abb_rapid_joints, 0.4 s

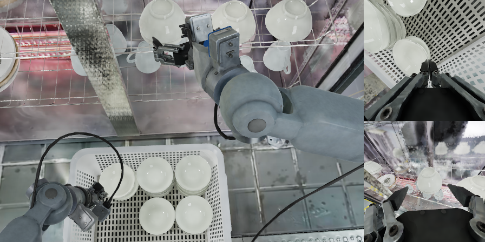R joints 4 52 -36 122 105 -24 67, 570 3 587, 84 32 -44, 31 -95 -9, 101. L joints 65 -36 4 -99 54 -17 46, 338 254 98, 22 -25 -94, -62 71 -33, 3. Camera 112 37 1193, 38 -4 -92, -11 -99 0
T_ROB_R: MoveAbsJ [3.8,51.7,-35.9,121.8,105.0,-23.6,67.0], vmax, fine, tool0;
T_ROB_R: g_MoveTo 101.1;
T_ROB_L: MoveAbsJ [65.2,-35.9,3.6,-99.4,54.5,-17.2,46.4], vmax, fine, tool0;
T_ROB_L: g_MoveTo 2.6;

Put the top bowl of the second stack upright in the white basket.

T_ROB_R: MoveAbsJ [8.3,53.3,-40.5,119.4,105.6,-23.1,69.1], vmax, fine, tool0;
T_ROB_R: g_MoveTo 101.4;
T_ROB_L: MoveAbsJ [64.6,-37.3,4.3,-97.6,55.7,-17.5,45.4], vmax, fine, tool0;
T_ROB_L: g_MoveTo 0.0;
